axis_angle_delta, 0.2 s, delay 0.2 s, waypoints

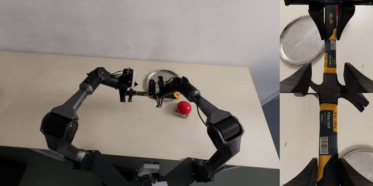R 342 -20 179, 21 50 -84, 97 0 24, 27. L 331 71 238, 20 -68 -71, -96 0 -27, 44. Camera -112 27 959, 50 2 -86, 8 -100 2

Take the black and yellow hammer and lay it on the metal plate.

right position: 0.2 0.0 0.2; rotation: 0.38 -0.45 -0.80 0.8; gripper: 0.0
left position: -0.2 0.0 0.1; rotation: -0.24 0.39 0.89 0.4; gripper: 4.3
